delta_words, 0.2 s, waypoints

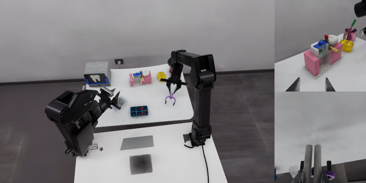R 209 861 438, -8 88 -47, 97 -5 -25, 21. L -132 764 397, 55 15 82, 83 1 -56, 28. Camera 931, -1 89 46, 100 2 0

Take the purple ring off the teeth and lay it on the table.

R left 13 down 28 near 2 cw 1 tipleft 4 close 21 L away 1 tipaway 0 open 1
